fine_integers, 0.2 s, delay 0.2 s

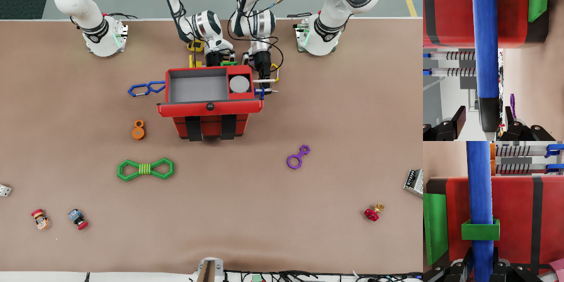R 303 30 97, 100 7 -5, 5 2 100, 29. L 293 241 95, 100 5 -3, -3 -1 -100, 56. Camera 863 31 1039, -33 -2 -94, -1 100 -2
30277,2972,9690,11972,13040,12295,2870,29346,24143,9504,-12608,11887,-11611,5593

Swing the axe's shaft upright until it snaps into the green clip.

30277,2972,9690,11982,13037,12310,0,29707,23913,8942,-12891,12056,-11902,5640
